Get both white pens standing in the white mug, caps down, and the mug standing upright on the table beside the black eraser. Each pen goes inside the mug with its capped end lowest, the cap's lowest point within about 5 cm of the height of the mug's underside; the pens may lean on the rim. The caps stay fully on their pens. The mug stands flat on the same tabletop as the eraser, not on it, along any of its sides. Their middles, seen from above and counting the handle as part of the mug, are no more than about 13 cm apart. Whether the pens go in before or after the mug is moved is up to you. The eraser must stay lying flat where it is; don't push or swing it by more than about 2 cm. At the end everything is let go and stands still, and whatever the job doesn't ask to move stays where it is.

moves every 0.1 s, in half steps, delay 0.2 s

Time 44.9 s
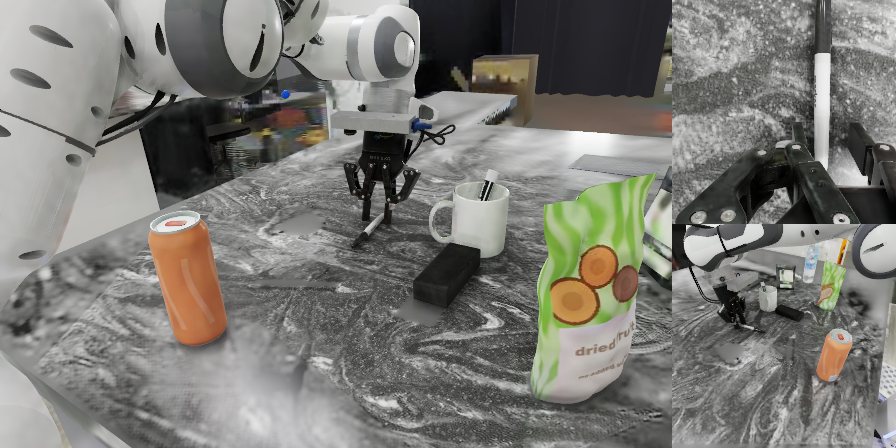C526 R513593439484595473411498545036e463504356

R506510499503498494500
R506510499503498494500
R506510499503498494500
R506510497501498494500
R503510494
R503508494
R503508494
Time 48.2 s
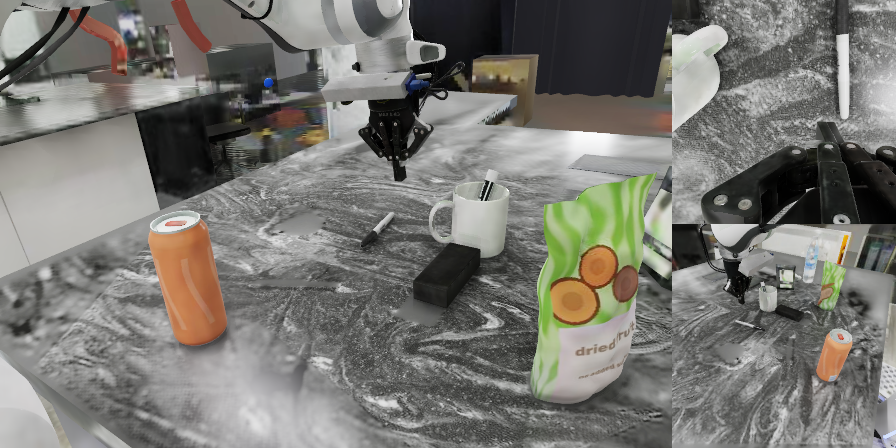C526 R525569436514599501420511559000e452485338

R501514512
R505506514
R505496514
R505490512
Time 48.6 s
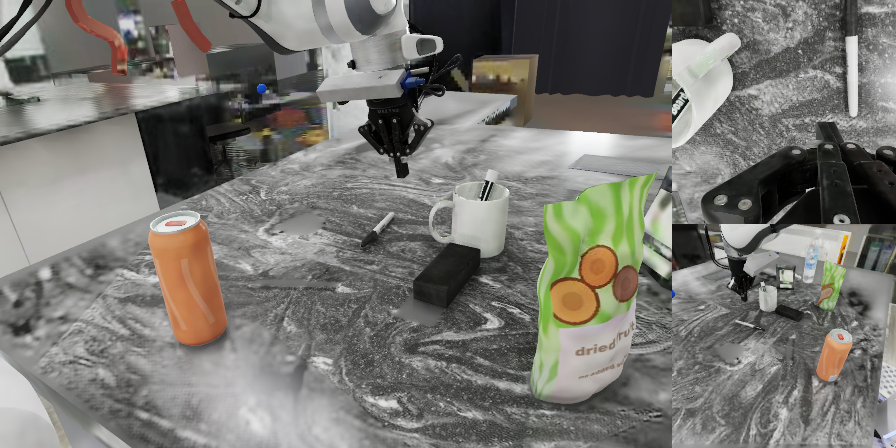C526 R525571435514599501420511559000e450482335

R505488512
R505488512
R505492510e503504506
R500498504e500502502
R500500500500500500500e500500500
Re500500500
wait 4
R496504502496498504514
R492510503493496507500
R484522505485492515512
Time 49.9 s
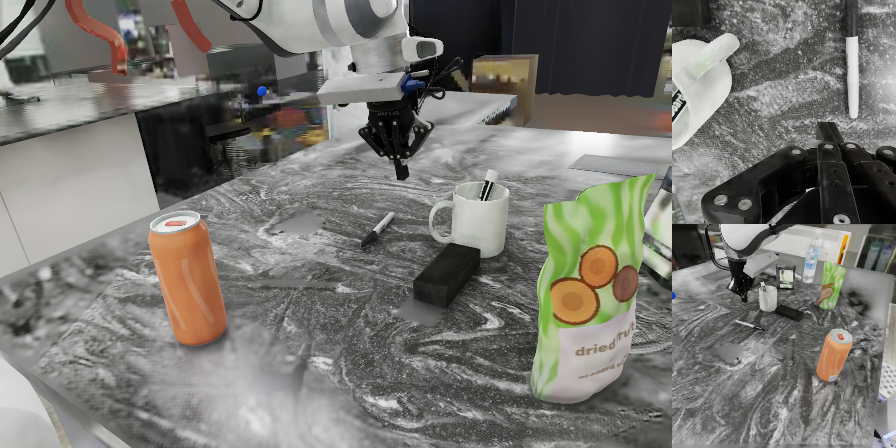C526 R525571435514599501420511559002e450483335

R479532508478490524500
R475536514473490531510
R478536522473490533510
R484528524479492528508
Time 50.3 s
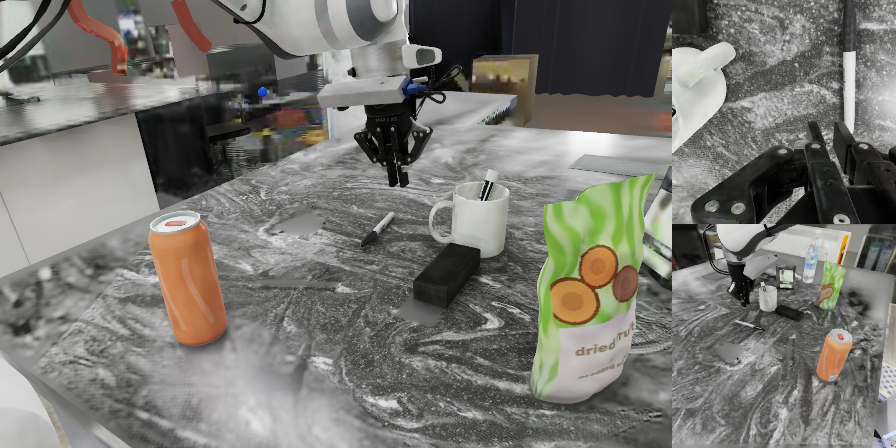C526 R522575434508599493416510554016e452485339

R488524525482492524510
R488518521484494522510
R486512517486494521508
R485508515488496519500
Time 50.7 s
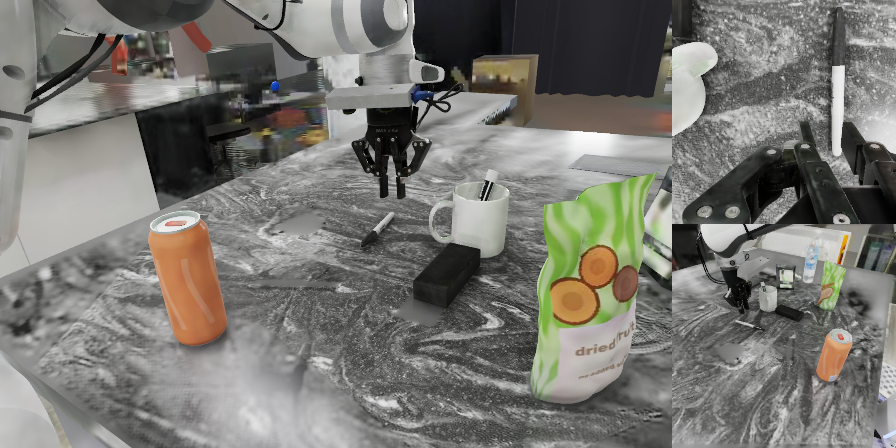C526 R520580435498599483413507549035e457492346

R487504515490496517500
R487506513490498517500
R485506513490496517500
R487504511491498515500
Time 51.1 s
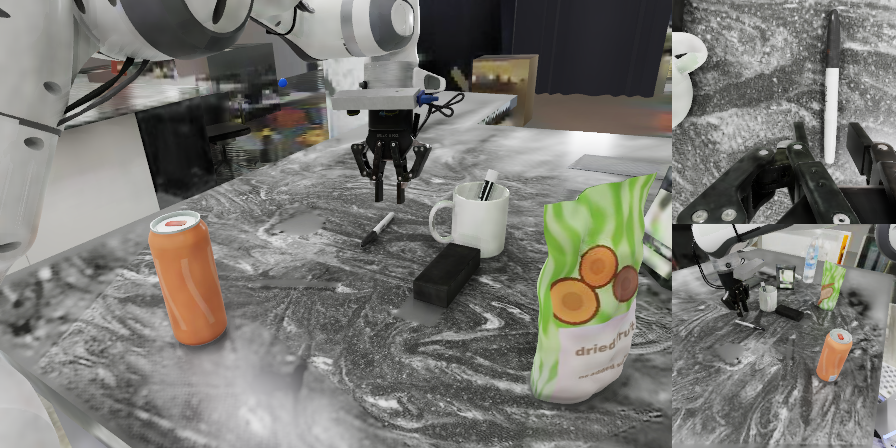C526 R519583436493597478411504546035e460497350

R489500511493500513500
R491496509495500511500
R493494507497500508500
R491492507497502506500
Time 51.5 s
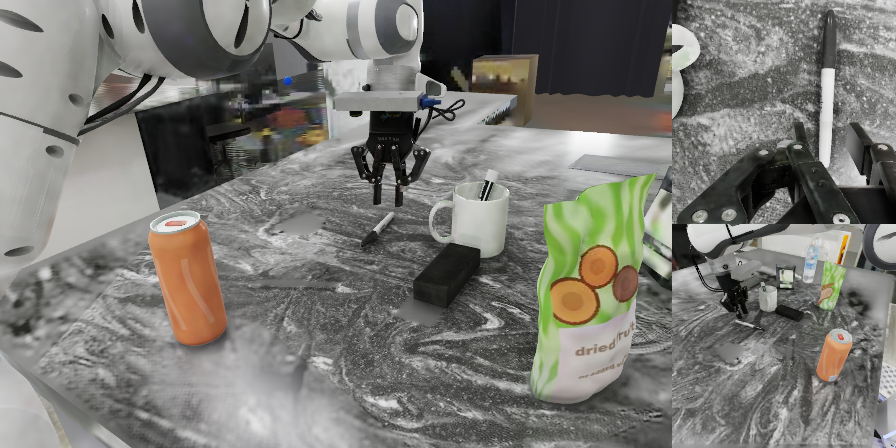C526 R518584437490596475411502545035e462500353

R490492505497502506500
R490492503497502506500
R490492503497502506500
R490494503497502506500
